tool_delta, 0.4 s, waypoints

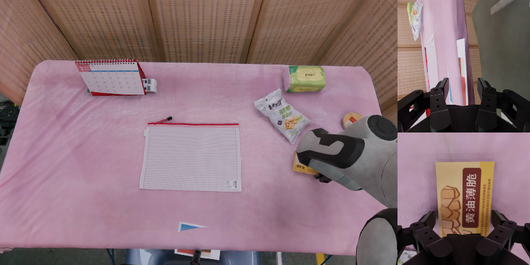R 417 834 216, 0 100 0, -17 0 -99, 85. L -5 841 -80, 24 45 86, -11 89 -44, 44. Camera 850, 0 93 37, 100 0 0

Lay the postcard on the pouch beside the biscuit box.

R500500498500500500499 L498500502500499500499
